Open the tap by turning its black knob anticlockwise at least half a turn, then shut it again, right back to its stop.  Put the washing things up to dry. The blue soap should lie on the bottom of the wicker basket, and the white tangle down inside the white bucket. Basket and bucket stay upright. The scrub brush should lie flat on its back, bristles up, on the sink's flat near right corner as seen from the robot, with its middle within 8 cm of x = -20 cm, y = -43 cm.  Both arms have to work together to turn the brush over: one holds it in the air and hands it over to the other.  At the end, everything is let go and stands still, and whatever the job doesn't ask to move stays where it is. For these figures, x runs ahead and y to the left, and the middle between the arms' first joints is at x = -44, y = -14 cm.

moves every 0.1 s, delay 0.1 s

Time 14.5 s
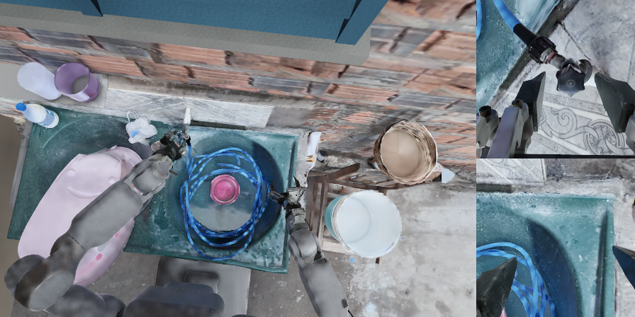C582 R549805270488560579599499516089e590741126 L450780308516580558446458573045e384681200

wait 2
L490486489
L480472479499500499500
L471480486498498498500
L469499495496497497500e490495486
L467513499494496497500e496498494
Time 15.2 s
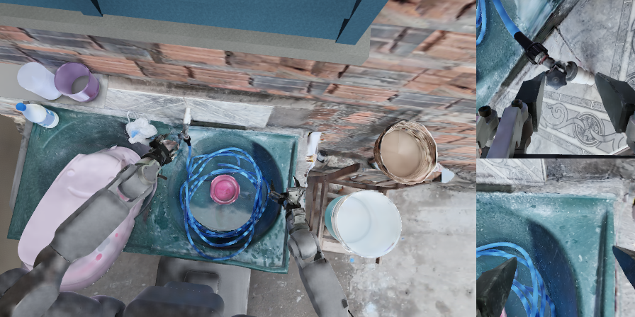C582 R549805270488560579599499516089e590741126 L442774303517581556444461573046e378678194

L467513504495496497500
L468514505496496496500
L468516505495496496500
L469516504495497496500e497503503
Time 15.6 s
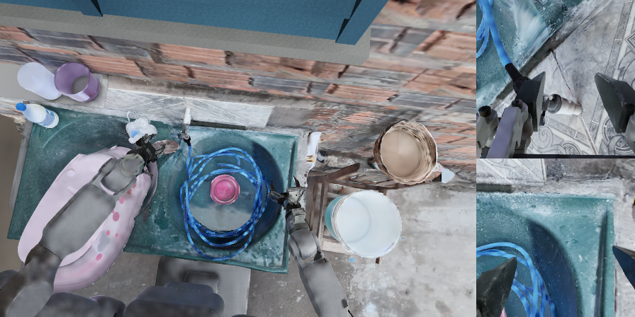C582 R549805270488560579599499516089e590741126 L431778304518584552440468573046e374679193

L469515506495496496500e501501503
L466515505495496497500
L468515506495496496500
L467517505495496496500
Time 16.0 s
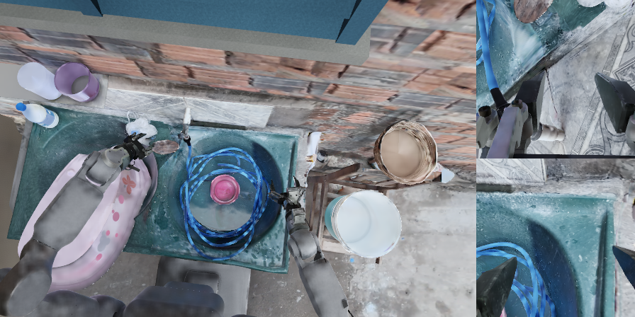C582 R549805270488560579599499516089e590741126 L417785306521587545435478573046e372681195

L468516505495497496500e498506508
L468516505495496496500e501505509
L466515506495496497500
L469516506495496496500
